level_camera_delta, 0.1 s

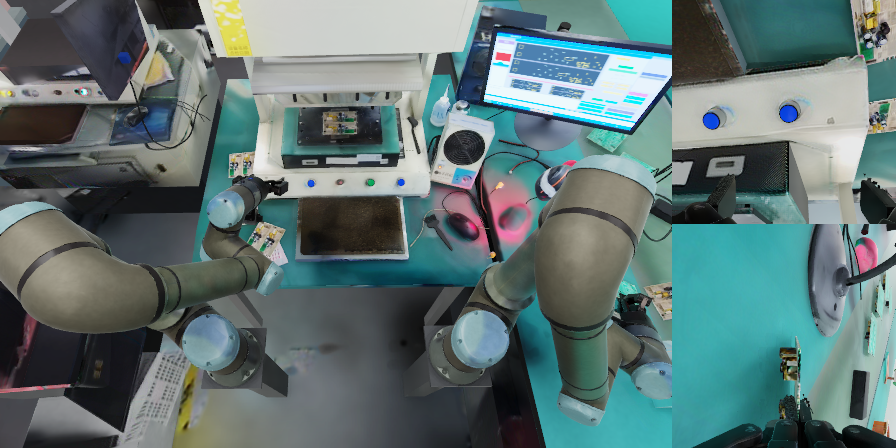R 742 982 313, 42 55 72, 28 -84 47, 3. L -223 907 664, 13 64 76, -99 0 17, 88. Camera 1090, -2 87 49, 100 2 0

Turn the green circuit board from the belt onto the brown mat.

R496486491500500500497 L500500500500500500500
